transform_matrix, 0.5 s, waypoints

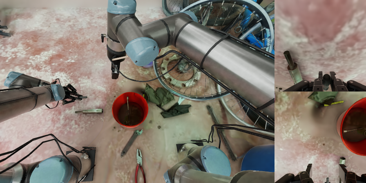R 407 88 270, 0 21 -98, -100 0 0, 56. L 377 336 53, 0 -67 -74, 100 0 0, 18. Camera 63 11 743, 44 -6 -89, -6 -100 3
right matrix: 0.004 -1.000 -0.001 0.407 -0.978 -0.004 0.207 0.088 -0.207 0.000 -0.978 0.270; gripper: 0.056
left matrix: 0.003 1.000 0.004 0.377 0.743 0.000 -0.669 0.336 -0.669 0.005 -0.743 0.053; gripper: 0.018

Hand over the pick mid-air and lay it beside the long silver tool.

right matrix: 0.004 -1.000 -0.002 0.406 -0.978 -0.004 0.209 0.088 -0.209 0.001 -0.978 0.270
left matrix: 0.001 1.000 0.004 0.374 0.740 0.002 -0.673 0.338 -0.673 0.004 -0.740 0.046; gripper: 0.000
